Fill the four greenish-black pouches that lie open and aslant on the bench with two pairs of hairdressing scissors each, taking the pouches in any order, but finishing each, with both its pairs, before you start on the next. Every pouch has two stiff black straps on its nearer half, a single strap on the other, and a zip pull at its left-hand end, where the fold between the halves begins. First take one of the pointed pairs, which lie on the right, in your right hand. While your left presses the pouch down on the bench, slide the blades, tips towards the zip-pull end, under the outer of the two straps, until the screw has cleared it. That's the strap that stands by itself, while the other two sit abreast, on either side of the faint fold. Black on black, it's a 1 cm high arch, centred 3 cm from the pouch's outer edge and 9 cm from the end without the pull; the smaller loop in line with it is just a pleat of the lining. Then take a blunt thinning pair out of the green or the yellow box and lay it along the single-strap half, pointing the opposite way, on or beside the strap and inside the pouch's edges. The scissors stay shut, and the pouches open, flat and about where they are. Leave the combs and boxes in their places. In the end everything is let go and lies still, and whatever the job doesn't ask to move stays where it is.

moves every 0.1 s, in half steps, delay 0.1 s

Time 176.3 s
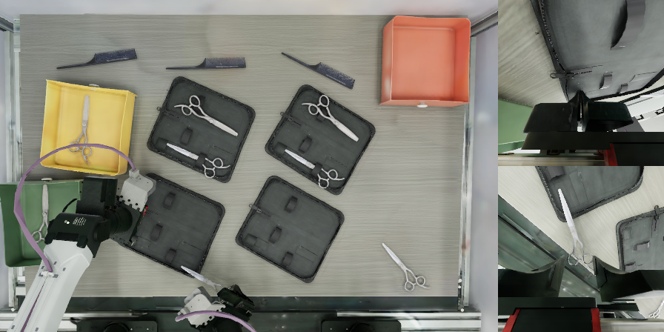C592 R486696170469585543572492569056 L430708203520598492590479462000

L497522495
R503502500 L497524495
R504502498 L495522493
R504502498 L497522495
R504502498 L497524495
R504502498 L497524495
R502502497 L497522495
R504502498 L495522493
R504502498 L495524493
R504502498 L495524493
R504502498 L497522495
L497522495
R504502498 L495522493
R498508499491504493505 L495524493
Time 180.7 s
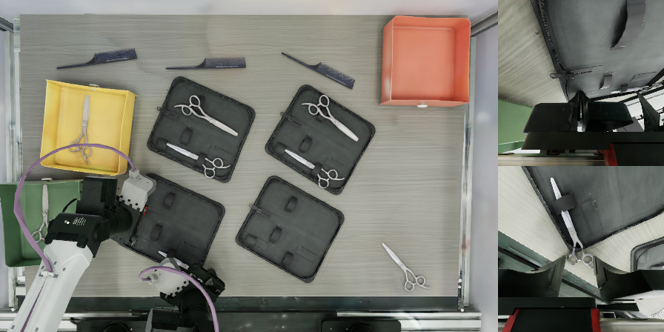C592 R470705177479591535575492566056 L430708203520598492590479462000

R487494513508500503500 L497522495
R491494508505500504500 L497522495
R495496503 L495522493
R499496502 L495522493
L495524493
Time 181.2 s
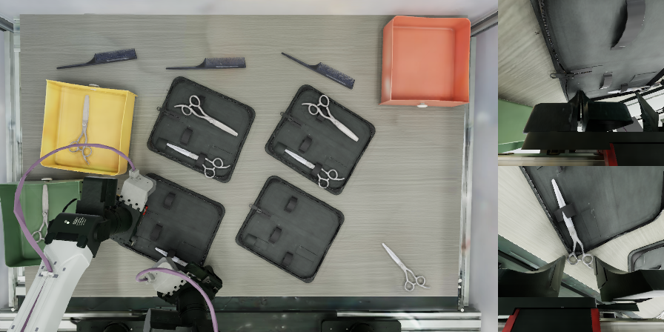C592 R469705178478590538575491566056 L430708203520598492590479462000

L497522495
L495522493
L495522493
R496500502497500500500 L497522495
R492502504493500499500 L497522495
R488502506491500498500 L497522495
R485506506490498497500 L495522493
R485512503489498494500 L497522495
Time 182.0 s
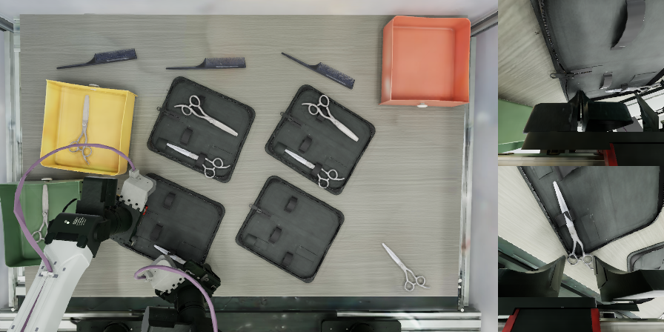C592 R467704180477590538576492565056 L430708203520598492590479462000

R492514497489498494500 L495522493
R495516493491498493500 L495522493
R498516493489498491500 L495522493
R492518497489498491500 L495522493
R488518499489498494500 L495522493
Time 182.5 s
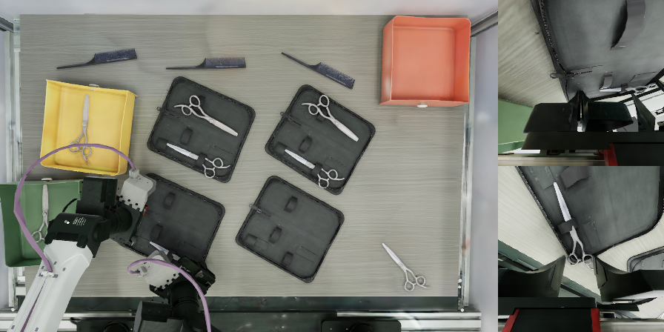C592 R465705182479591536575491565056 L430708203520598492590479462000

R488516499491498498500 L497522495
R487512497493498499500 L497522495
R487512497492496497500 L495524493
R487512497492496497500 L495522493
R490512497492496497500 L495522493
